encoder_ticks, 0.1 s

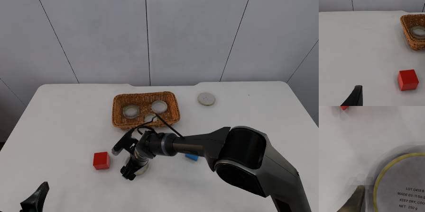R joints 56 132 -85 -7 30 5, 281 92 23, 17 25 -95, 81 -58 -1, 99. L joints 3 0 -28 -4 61 4, 117 301 304, 87 -2 -50, -2 -100 0, 100. Camera 5 16 688, 64 -3 -77, -5 -100 0
2684,3547,1083,1973,2391,2102,99,2084,2047,1724,1998,2743,2095,100

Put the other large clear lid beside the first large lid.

2669,3465,1073,1984,2482,2092,100,2084,2047,1724,1998,2743,2095,100
